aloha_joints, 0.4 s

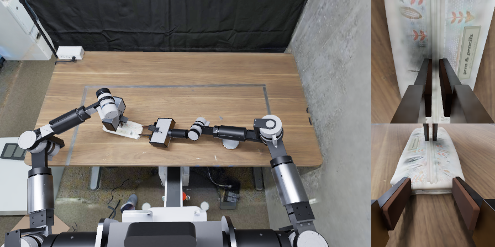R joints -3 96 -22 -66 121 4 -25, 531 152 18, 25 88 -41, 96 -28 0, 41. L joints -4 76 -8 -79 -92 99 39, 562 266 27, 0 0 -100, -97 24 0, 6. Camera 43 -45 1098, 44 -2 -90, -1 -100 2
[-0.065, 1.321, -0.138, -1.373, -1.601, 1.734, 0.688, 0.08, -0.060, 1.679, -0.381, -1.160, 2.105, 0.064, -0.444, 0.55]

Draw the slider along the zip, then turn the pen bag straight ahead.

[-0.069, 1.398, -0.133, -1.356, -1.609, 1.726, 0.629, 0.05, -0.060, 1.679, -0.381, -1.160, 2.105, 0.064, -0.444, 0.53]
